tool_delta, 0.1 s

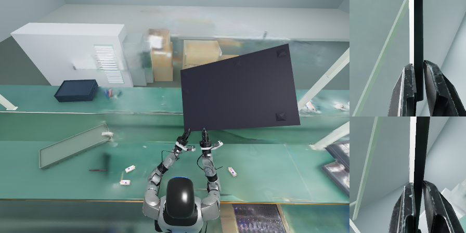R 178 684 467, -7 -55 83, 43 74 52, 8. L 93 718 486, 48 -67 57, 41 74 53, 8. Camera 1033, 1 77 64, 100 -1 0

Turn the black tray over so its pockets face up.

R499500501500499500492 L500500500500500500492
